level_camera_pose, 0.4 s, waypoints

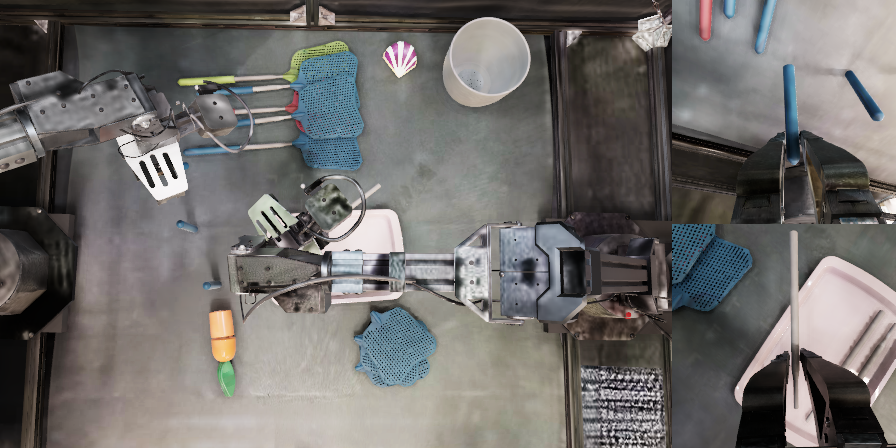R 4 791 64, 39 88 28, 62 -3 -78, 7. L -237 736 151, -20 97 -11, 45 -1 -89, 11. Camera 854, 4 99 10, 100 -4 0
R501698266539588528562497422007 L441684288480597489545499411011

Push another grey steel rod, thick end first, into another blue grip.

R502689264523589539585501448000 L443683291503600500526500404000
